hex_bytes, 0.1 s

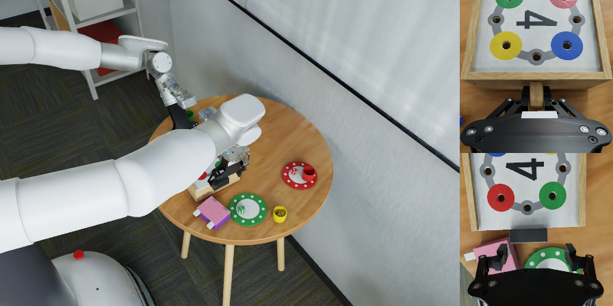R 9 822 628, -10 98 18, 86 -1 51, 69. L -105 867 787, 33 79 -51, -84 0 -54, 14. Camera 911, 2 75 66, 100 -2 0

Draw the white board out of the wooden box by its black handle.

8237EB83B8147FB7C70008008008007FB7F580BFFF
